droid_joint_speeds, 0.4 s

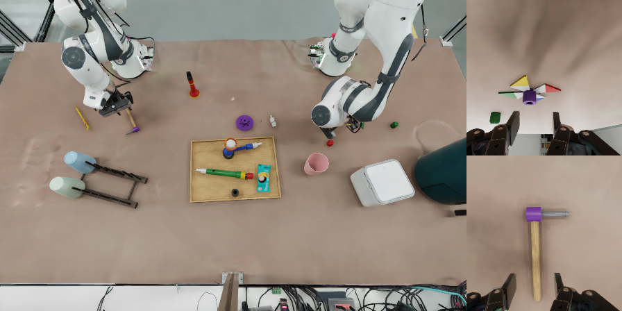R joints 27 -15 -23 -170 -17 151 -8, 293 -490 70, -9 -6 -99, 51 -86 1, 46. L joints -23 17 2 -139 33 111 19, 320 544 63, -38 69 -62, -89 -45 4, 41. Camera 829 28 933, -34 -2 -94, 0 100 -2

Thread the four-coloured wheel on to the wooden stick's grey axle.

[0.05, -0.02, -0.07, 0.00, -0.04, -0.01, 0.02, 0.46, 0.01, 0.00, -0.01, 0.00, 0.01, 0.01, -0.01, 0.53]
